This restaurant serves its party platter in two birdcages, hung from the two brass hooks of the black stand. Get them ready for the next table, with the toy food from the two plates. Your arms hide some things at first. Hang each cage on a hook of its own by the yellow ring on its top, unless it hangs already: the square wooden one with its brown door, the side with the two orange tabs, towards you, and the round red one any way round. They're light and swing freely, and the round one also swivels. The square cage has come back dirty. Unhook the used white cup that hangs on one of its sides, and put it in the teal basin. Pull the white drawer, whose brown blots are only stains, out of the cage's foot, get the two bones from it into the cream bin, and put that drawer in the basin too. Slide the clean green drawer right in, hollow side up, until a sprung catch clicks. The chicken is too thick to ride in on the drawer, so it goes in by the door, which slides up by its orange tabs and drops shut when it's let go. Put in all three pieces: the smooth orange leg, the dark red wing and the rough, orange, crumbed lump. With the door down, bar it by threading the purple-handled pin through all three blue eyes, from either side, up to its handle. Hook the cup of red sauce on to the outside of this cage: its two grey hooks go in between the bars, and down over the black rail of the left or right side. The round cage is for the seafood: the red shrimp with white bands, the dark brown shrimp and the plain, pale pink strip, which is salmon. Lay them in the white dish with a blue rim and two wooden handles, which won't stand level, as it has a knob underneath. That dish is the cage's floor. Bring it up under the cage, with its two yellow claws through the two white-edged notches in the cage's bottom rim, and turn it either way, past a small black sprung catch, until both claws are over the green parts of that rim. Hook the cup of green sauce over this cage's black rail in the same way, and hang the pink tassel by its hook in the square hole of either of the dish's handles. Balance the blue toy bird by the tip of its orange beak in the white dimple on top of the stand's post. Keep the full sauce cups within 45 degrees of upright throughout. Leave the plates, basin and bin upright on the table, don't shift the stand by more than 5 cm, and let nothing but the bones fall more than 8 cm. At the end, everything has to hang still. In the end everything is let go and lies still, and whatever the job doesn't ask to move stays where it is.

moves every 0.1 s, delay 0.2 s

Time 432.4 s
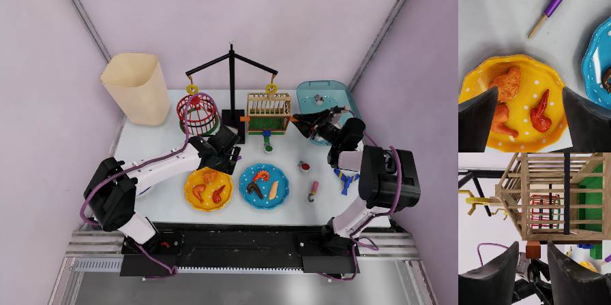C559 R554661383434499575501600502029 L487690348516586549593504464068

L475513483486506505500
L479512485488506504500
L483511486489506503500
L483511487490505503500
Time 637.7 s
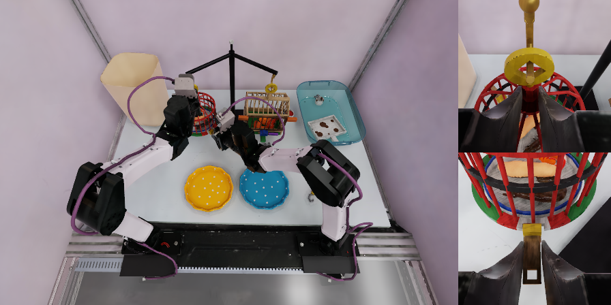C559 R478679379433523571573503568017 L462646397505507600600500495016

R498503497 L501503500
R499503498 L501503500
R500503499 L501503500
R500503499 L499503501
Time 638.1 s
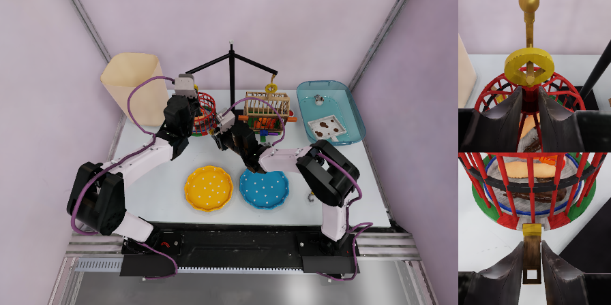C559 R478679379433523571573503568017 L462646397505507600600500495016

R500503499 L497503501
R500503499 L498503501499503500490
R500503499 L499503501499505500490
R500503499 L500503500499507500490
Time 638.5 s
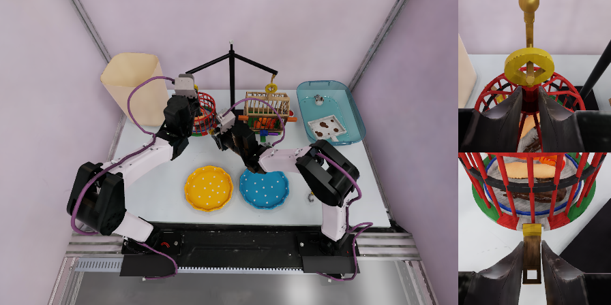C559 R478679379433522571573503568017 L462646397505507600600500495016

R500503498 L500502499499507500490
R500502498 L500501499499508500490
R500501498 L500500499499508500490
R500501498 L501500499500508500490
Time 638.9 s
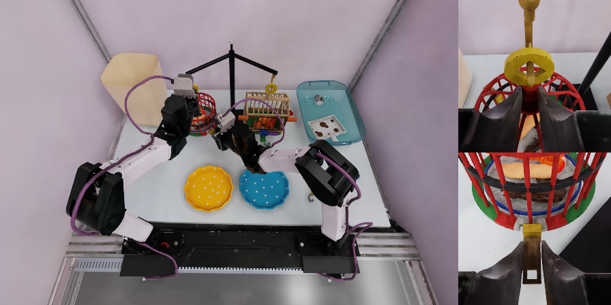C559 R478680379434522571574502568017 L463646398509507599600500491016

R500501498 L501500498500508500490
R500502498 L501500498500509501490
L501500498500509501490
L502500498500509501490
